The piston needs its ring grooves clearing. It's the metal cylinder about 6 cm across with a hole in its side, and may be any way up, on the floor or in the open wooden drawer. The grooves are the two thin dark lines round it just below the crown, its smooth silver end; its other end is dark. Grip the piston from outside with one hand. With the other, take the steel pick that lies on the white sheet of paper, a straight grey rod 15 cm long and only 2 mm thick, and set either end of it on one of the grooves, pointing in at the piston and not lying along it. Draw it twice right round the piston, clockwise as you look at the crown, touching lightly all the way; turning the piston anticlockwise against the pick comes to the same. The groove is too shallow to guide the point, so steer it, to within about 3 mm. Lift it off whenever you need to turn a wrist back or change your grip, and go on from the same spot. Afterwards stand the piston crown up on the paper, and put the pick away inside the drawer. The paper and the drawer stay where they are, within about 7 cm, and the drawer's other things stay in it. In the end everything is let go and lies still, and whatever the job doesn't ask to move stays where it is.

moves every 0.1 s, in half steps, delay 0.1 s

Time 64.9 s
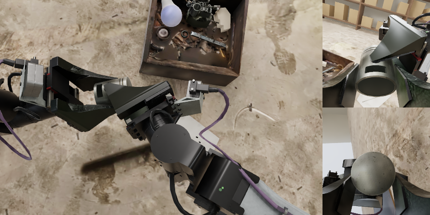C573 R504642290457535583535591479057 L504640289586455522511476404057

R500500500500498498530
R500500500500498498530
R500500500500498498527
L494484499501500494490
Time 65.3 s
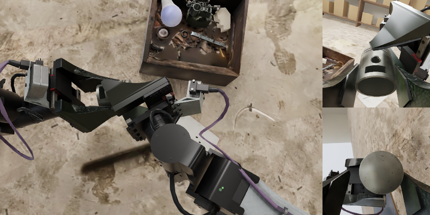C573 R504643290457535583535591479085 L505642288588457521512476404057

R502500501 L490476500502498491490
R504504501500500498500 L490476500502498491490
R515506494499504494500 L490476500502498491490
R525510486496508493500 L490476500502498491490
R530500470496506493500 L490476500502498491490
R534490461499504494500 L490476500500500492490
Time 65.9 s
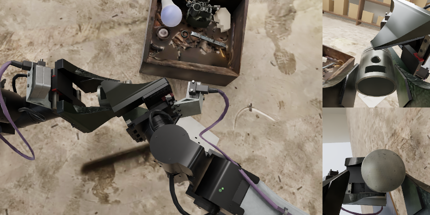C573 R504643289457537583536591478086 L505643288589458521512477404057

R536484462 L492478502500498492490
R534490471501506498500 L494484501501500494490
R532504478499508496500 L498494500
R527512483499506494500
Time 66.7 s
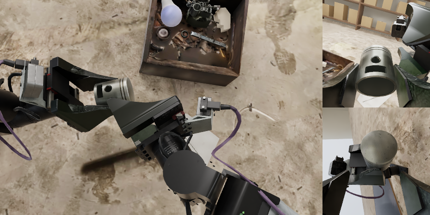C573 R507637281454535582534592480086 L504640288587455521511477403057

R522506490501506496500 L502504501
R522510497501506494500 L502504501
R521514501499506494500 L502504501
R519516502499506494500 L502504500
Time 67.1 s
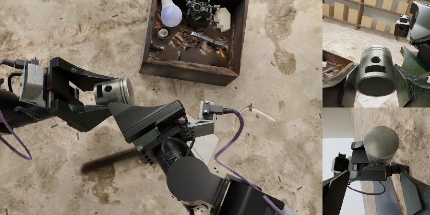C573 R507636279453534582533592481086 L504640288587455521511477403057

R519514502499506494500 L502504500
R519514502499506494500 L502504500
R517510502499506494500 L502504500
R513508503499506496500 L502504500
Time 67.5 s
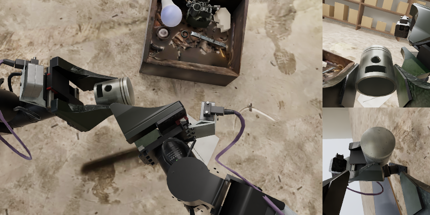C573 R508637279455535582535592480086 L504640289587455521511477403057

R507504502 L502504500
R502502501 L501504498
L501504498
hold
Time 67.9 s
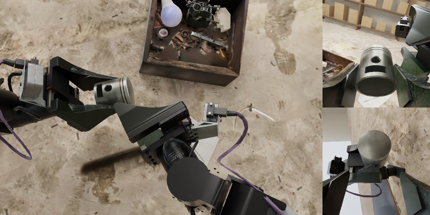C573 R510638279457536583536591479086 L504640289587455521511477403057

L502504500
hold
R493514489498486492460
R491528480496472483460
R499546480493462473460
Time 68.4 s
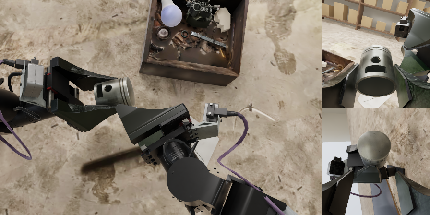C573 R510638279457536582537591479059 L504640288587455521511477403057

R510558483492454467471
R527564491491454465477
R531566490491452463492
R530568488489452464500
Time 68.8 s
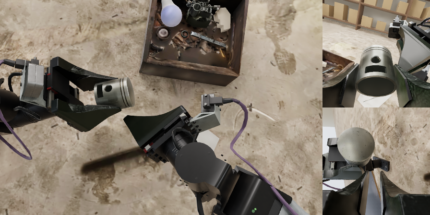C573 R513646278451546574552583482018 L504640288587455521511477403057

R528566489489450464500
R530570488489450464500
R530572488489450462500
R530576488489450462500
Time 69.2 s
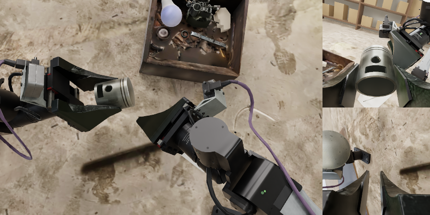C573 R520654280448558563568573489018 L504640288587455521511477403057

R529580493487450462500
R530574497487452462500
R530568497487452464500
R531558499488452466500
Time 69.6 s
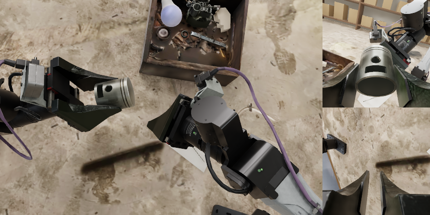C573 R526666280451572549582557498018 L504640288587455521511477403057

R530548503488452470500
R530548505488454470500
R532550503488454470500
R533552502487454470500 L501502498
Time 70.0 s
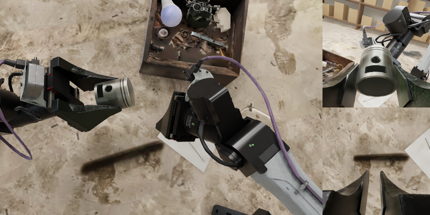C573 R532675281458583537591541511018 L504640288587455521511477403057

R534552504487454470500 L502504493502502501490
R534552506485456471500 L505508480510510506490
R534552506484456469500 L506508468516518508490
R536554505484456469500 L506506459526526512490
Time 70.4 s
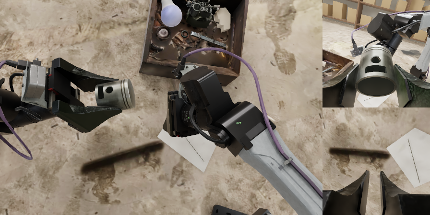C573 R538684283468591525593526526018 L505641287588455518509478403057

R539554507484458469500 L504502458534530514490
R543556508484460467500 L498488457540532511490
R546556509483460465500 L492474452543534508490
R546554511486462466500 L489468453542534504490
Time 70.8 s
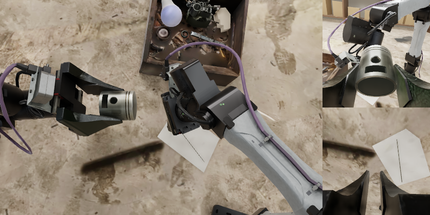C573 R542692284478597514590514542018 L506643283592461500497492400057

R546550509486466468500 L489472457538530505490
R541540506487472474500 L489482466532524504490
R535532508488478478500 L489482474525518502490
R528528505487482481500 L489478482520512499490
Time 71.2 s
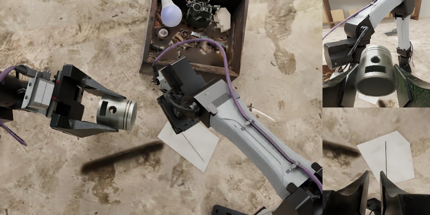C573 R546700285490599508583504555018 L505640278591465480482507402057

R526528504487486482500 L491472488518508498490
R523526503486488485500 L489466490516506496490
R522522499486490487500 L488468495513504495490
R518520498487492489500 L489468499511502493490
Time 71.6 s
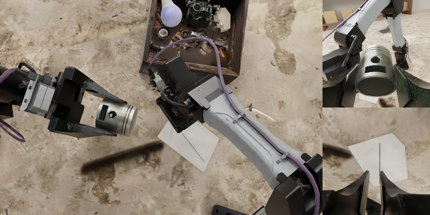C573 R548703287496600506580500560018 L505639276590467473476513404057

R516518498487494491500 L490470500509500494490
R516520496487494491500 L490466502508498492490
R514516497488496493500 L490468502506498492490
R512512497488496493500 L490472502506496492490
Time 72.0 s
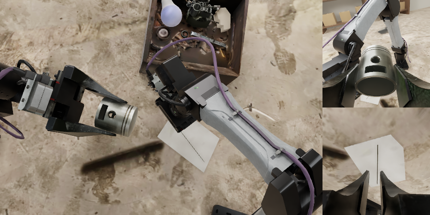C573 R549705287498600505578498562018 L505637276589467469474516405057

R511510495488498495500 L490476502505496495490
R511508495488498495500 L490476502505496495490
R513508493488498495500 L490476502505496495490
R513508493488498495500 L492476502504496493490
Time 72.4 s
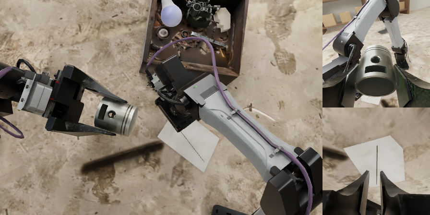C573 R549705287499600505578498563018 L505636276589467469473517405057

R511508493491498496500 L492480502503496495490
R509504496493500498500 L497488503
R503500497 L501496504
L503502503
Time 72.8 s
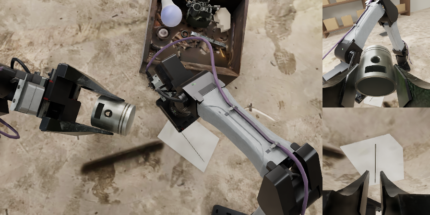C573 R550706287502600501577498563018 L504633276588465469474520405057

L503504503
L503504503
L503502503
hold
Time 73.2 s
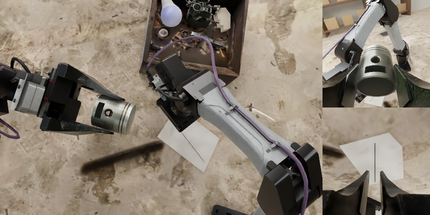C573 R551706287502600501578498563018 L504633276589466469475520405057

hold
hold
hold
hold
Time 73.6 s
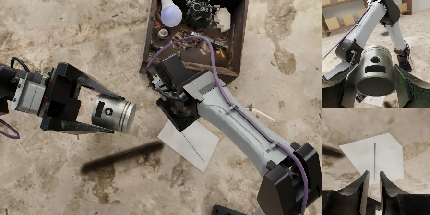C573 R551706287502600500578498563018 L504633277589466470476520405057

R492510508503500503500
R486520518506502507500
R488536517506502507500
R489550515506502507500
R497554505503502503500
R503556495498502500500
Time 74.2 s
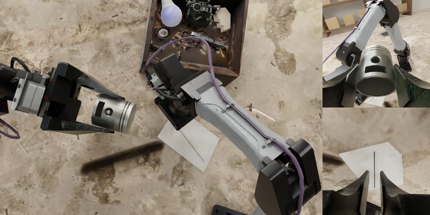C573 R549709288501600502578498563018 L504633277589466470476520405057

R503546495
R503536495498502500500
R503524495
R501518496
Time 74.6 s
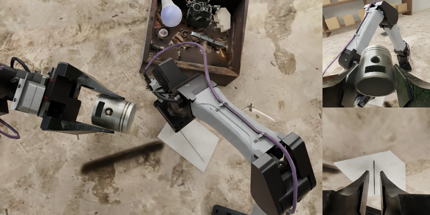C573 R550715288502600500578498563018 L504633277589466470476520405057

R503516495
R503516495
R502516493
R502514493
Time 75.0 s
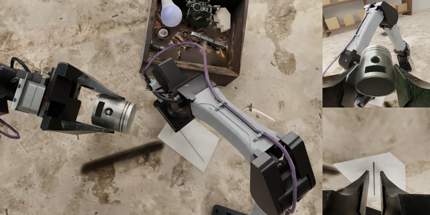C573 R550716288502600500578498563018 L504633277589466470476520405057

R501510496
R500506498
R500506498500502502482
R500504498500500500482
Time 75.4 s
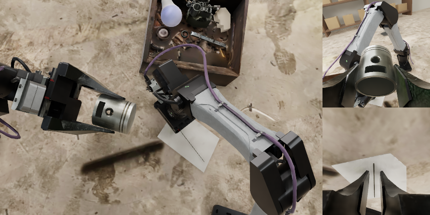C573 R550717287502600500578499563014 L504633277589466470476520405057

R499504496500500500491
R497504495
R497504495
R499504494
R500504492
R501502489498500499499
R504496484493500498499
R509490477491500496499
R512468474490500494499
R515448468488500493499
R510422475490500494499
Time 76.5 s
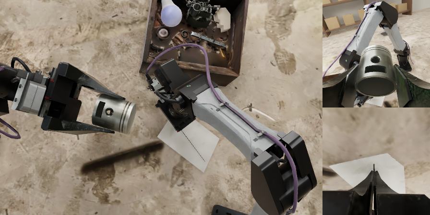C573 R551717288501600500578499562001 L504633277589466470476520405057

R504398484495500497499
R489394507505500503499
R483402516512500507499
R491424506510500506499
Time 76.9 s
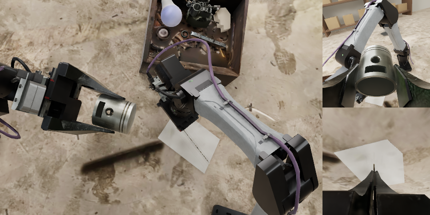C573 R552711286504600496578499562001 L504633277589466470476520405057

R498444499505500503499
R499452496
R496454499
R496454501
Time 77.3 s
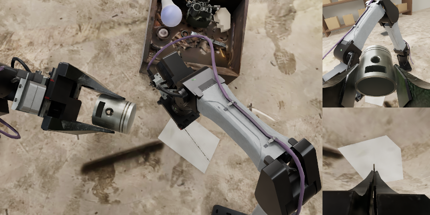C573 R551707287502600498579500562001 L504633277589466470476520405057

R495454503507500502499
R497460503507500502499
R498472500
R500488498
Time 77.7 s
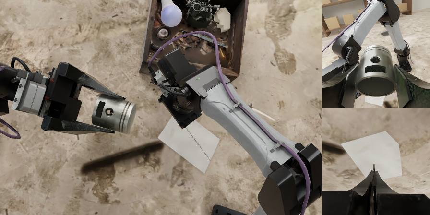C573 R551702288501600500579499562001 L504633277589466470476520405057

hold
R500504498
R498504500
R499504502
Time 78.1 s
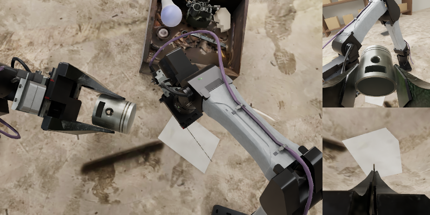C573 R551701287501600500579499561001 L504633277589466470476520405057

R499504502
R499504502
R499504502
R500504502
R500504502
R500504502
R488500509506496509499
R473496517513492518499
R466482512521488528499
R462468505528484536499
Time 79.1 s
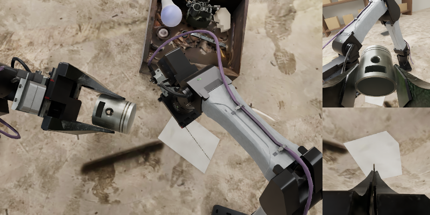C573 R549701288499600503578499562001 L504633277589466470476520405057

R461454493529480542499
R457448494532478546499
R453450495532476546499
R453454493532476546499
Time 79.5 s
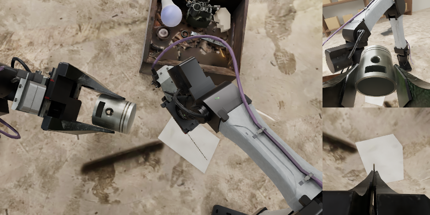C573 R546694286482597515574503567001 L504633277589466470476520405057

R451454493534476547499
R452450495534476547499
R450446498537476549499
R448442498537476549499
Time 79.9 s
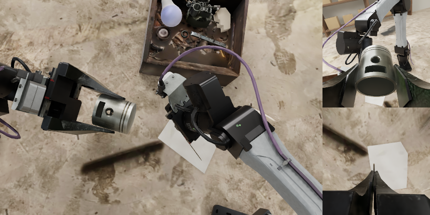C573 R543687283462589526567507574001 L504633277589466470476520405057

R450440496539474548499
R448438496539474548499
R448434496541474550499
R448430496541474550499
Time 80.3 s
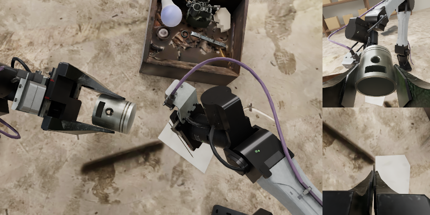C573 R539680280444575534560508580001 L504633277589466470476520405057

R450428496543474551499
R450422496543474551499
R451420493545474551499
R453414493546474553499
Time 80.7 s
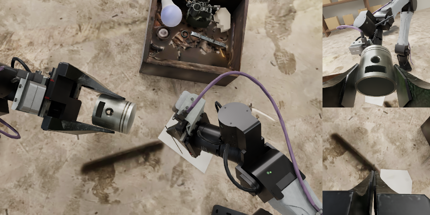C573 R534673278428557539551507586001 L504633277589466470476520405057

R454412491548476552499
R458408488548476554499
R459404485548476554499
R461402483548476554499 L500502500
